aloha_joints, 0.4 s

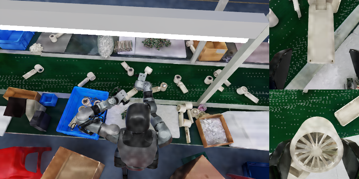R joints -105 13 -47 53 33 69 -70, 398 14 134, 46 -4 -89, -19 -98 -6, 56. L joints -88 95 -87 -32 -80 15 3, 310 111 134, 65 -52 -55, -71 -67 -21, 73. Camera -189 15 1108, 50 3 -87, 10 -100 2
[-1.542, 1.659, -1.511, -0.561, -1.390, 0.266, 0.055, 0.90, -1.828, 0.227, -0.819, 0.931, 0.568, 1.209, -1.219, 0.68]

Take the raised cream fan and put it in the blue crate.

[-1.509, 1.422, -1.529, -0.387, -1.362, 0.252, 0.116, 0.91, -1.840, 0.235, -0.799, 0.896, 0.564, 1.226, -1.214, 0.18]
